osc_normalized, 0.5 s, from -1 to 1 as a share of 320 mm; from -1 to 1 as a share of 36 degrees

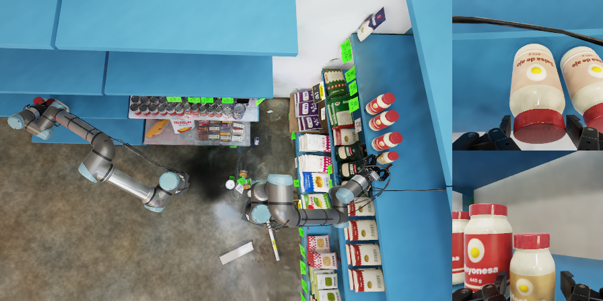R 471 -765 466, 85 -53 0, -53 -85 0, 67. L 207 1195 149, 63 20 -75, -31 95 0, 69. Camera -18 -3 1656, 21 2 -98, 33 -94 5

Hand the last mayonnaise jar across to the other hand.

[0.032, -0.021, 0.001, -0.006, -0.003, 0.000, 0.38, 0.025, 0.008, -0.034, 0.000, 0.000, 0.000, 0.33]
